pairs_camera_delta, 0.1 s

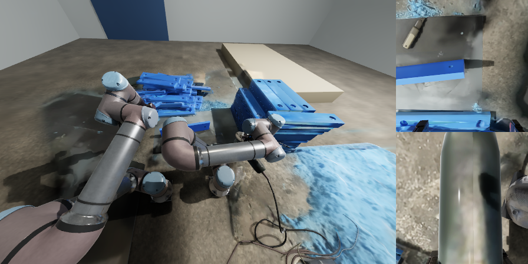R 341 148 768, -16 68 72, -89 23 -41, 66. L -335 -126 711, -7 20 98, -99 6 -9, 87. Camera 893, 4 -64 -77

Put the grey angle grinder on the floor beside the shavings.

R: position x=+30 y=+14 z=-62 rotation rx=-0.7 ry=-9.1 rz=-7.2 grip=-40
